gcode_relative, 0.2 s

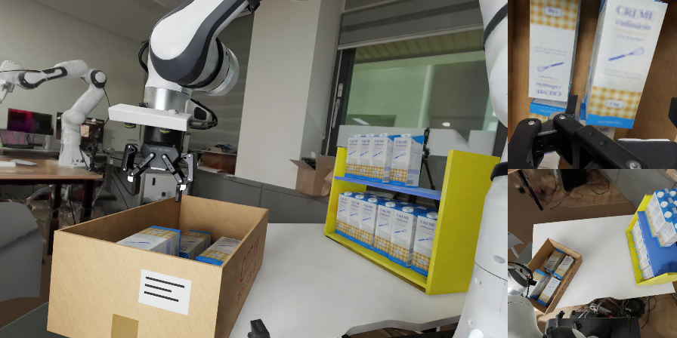R 405 409 234, 2 1 -100, 33 94 1, 87. Camera -176 382 359, 96 -29 -7, -28 -95 12

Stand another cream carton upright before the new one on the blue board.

G91 G1 X-6.3 Y17.3 Z-17.7 A-1.0 B-2.0 C-3.1 S87.4
